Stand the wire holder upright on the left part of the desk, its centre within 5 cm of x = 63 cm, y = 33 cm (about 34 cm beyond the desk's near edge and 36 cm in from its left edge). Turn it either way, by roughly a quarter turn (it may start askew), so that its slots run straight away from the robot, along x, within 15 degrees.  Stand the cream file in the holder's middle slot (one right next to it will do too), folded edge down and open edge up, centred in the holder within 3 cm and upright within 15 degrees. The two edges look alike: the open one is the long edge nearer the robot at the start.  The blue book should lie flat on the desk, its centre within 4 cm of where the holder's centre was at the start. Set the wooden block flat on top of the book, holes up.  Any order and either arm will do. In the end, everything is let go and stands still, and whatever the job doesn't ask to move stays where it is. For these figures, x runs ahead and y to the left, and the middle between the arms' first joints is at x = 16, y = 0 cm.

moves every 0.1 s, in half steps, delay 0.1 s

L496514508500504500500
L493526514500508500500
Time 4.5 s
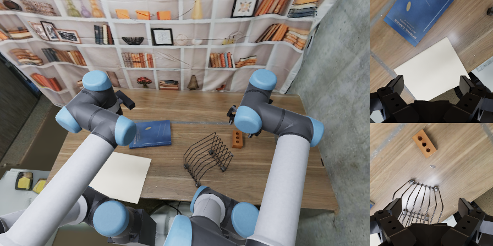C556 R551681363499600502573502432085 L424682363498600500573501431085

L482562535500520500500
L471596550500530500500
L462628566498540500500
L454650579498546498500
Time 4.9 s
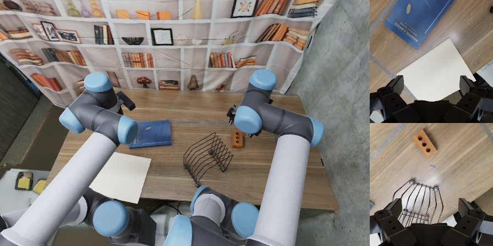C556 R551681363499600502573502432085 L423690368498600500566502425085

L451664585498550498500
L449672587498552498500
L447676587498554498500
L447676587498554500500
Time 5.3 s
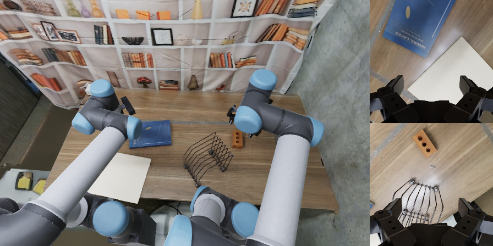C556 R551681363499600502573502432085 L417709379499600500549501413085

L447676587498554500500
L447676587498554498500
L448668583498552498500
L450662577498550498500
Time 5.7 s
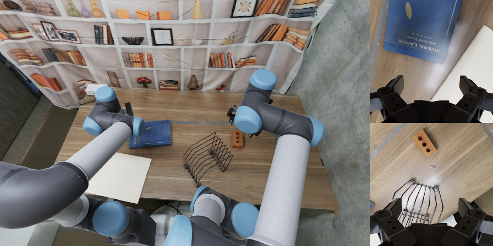C556 R551681363499600502573502432085 L411729391499600500528501404085

L459634562500540498500
L469606548500532500500
L478572533500522500500
L485548521500512500500
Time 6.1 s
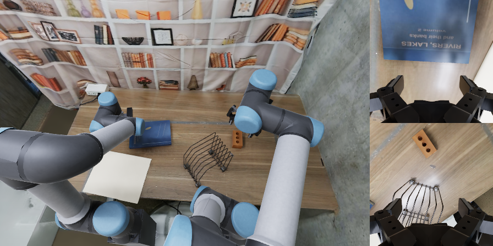C556 R551681363499600502573502432085 L407743398500600500513500401085

L491528511500506500500
L494516504
L496510500
L498506500
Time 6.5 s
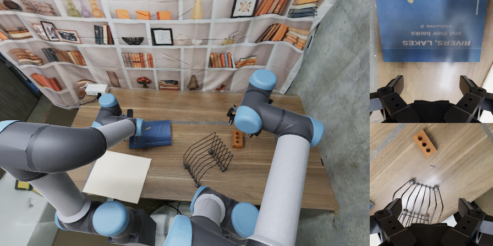C556 R551681363499600502573502432085 L406747400500600501509501400085

L498504498
L498504498
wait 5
L500508498
L500514500
L502528500
L502542500
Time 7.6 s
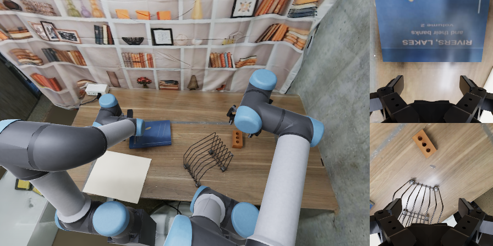C556 R551681363499600502573502432085 L405748400500600501509501400085

L504548500
L508552498
L522542499
L534530500
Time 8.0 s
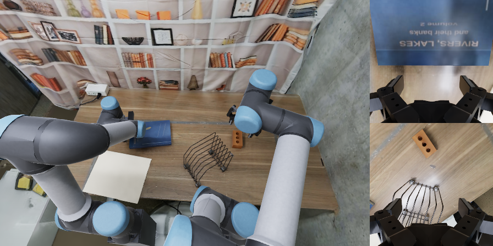C556 R551681363499600502573502432085 L406753401500600501509501400085

L558518501
L576510504
L594504505
L606502506
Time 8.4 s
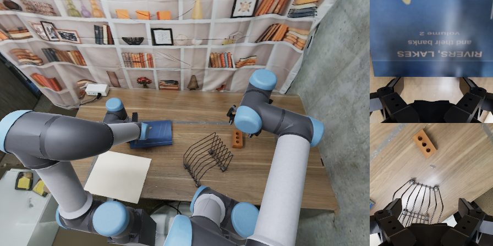C556 R551681363499600502573502432085 L411756401500600501509501400085

L614500506
L621500507
L623500507
L623498509
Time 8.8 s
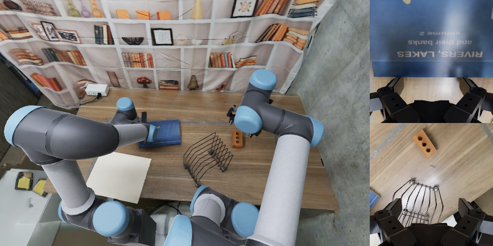C556 R551681363499600502573502432085 L424756402500600501509501400085

L621498509
L617498508
L597498507
L578498504
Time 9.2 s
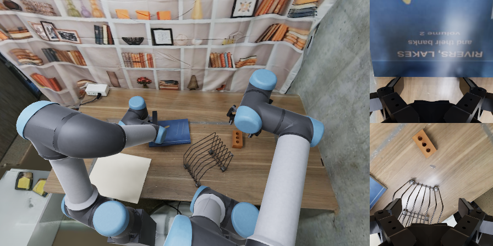C556 R551681363499600502573502432085 L438756403500600501509501400085

L554498503
L534498502
L520498501
L512500499
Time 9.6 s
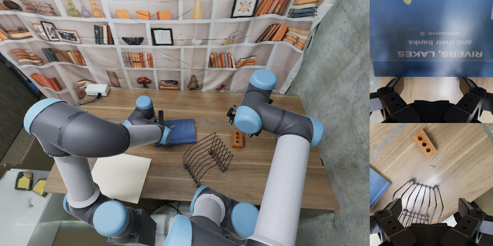C556 R551681363499600502573502432085 L445756404500600501509501400085

L508500500
L506500498
L504500498
hold
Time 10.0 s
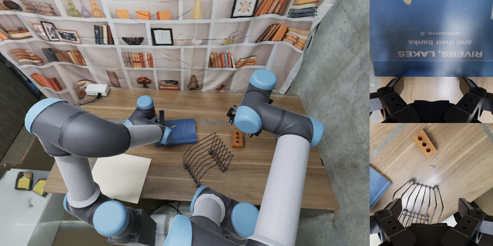C556 R551681363499600502573502432085 L446756404500600500509500400085

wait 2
L498496498
L494492498
L488466493498496498500
L483442489498490498500
L490402472494470494500
L500368458492452492500
L513346437489434491500
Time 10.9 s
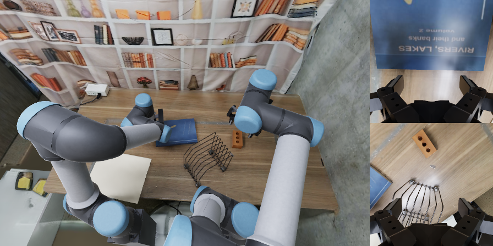C556 R551681363499600502573502432085 L445748402501600498516498401085

L524332419487420489500
L536348394485410487500
L547368375483406485500
L552426359483404485500
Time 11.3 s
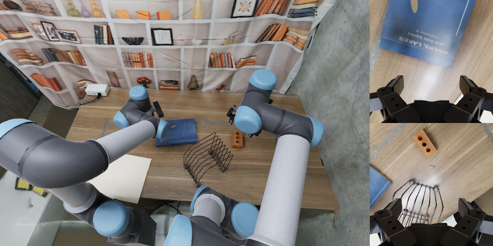C556 R551681363499600502573502432085 L449729391507600494548491412085

L556480347483402485500
L552544347483402485500
L548590351483402485500
L539616368483406485500
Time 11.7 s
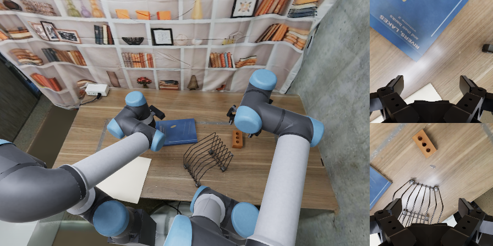C556 R551681363499600502573502432085 L456728373517598492578482440085

L532628382483410485500
L523610407487428489500
L516590429489444491500
L507562452494464494500
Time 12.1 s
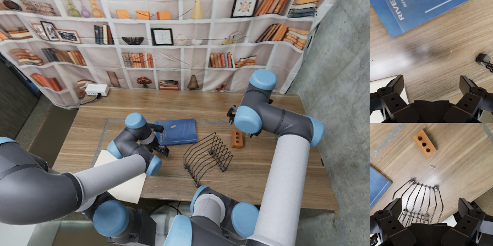C556 R551681363499600502573502432085 L460741361524597493591475468085

L504540468496478496500
L501524482498488498500
L499514490498494500500
L498508494
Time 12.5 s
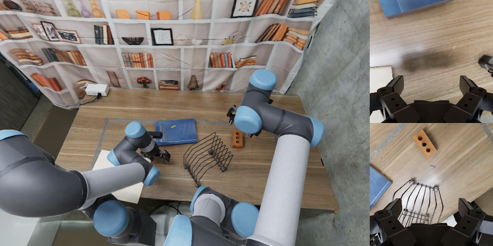C556 R551681363499600502573502432085 L461747357527596494594472480085

L498504496
L498502498
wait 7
L498508500
L498516500
L500530502
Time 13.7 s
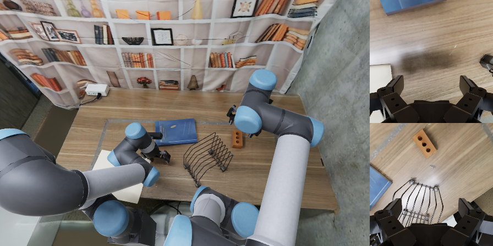C556 R551681363499600502573502432085 L461748356527596494594473480085

L500542504
L496544504
L492542504
L476530507502498498500
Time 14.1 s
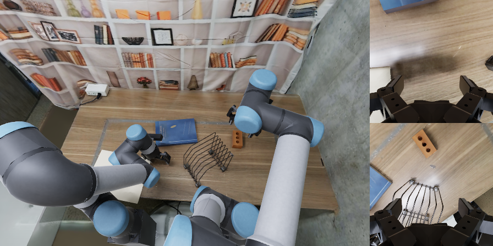C556 R551681363499600502573502432085 L460752356526596494594473480085

L462520510502496498500
L439510515502490498500
L423504518500486500500
L405502521500480500500
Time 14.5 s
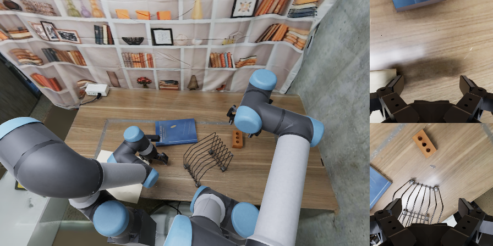C556 R551681363499600502573502432085 L456755357527596495594472482085

L395500522500478500500
L389500520500474500500
L385500518500474500500
L383500514500474500500
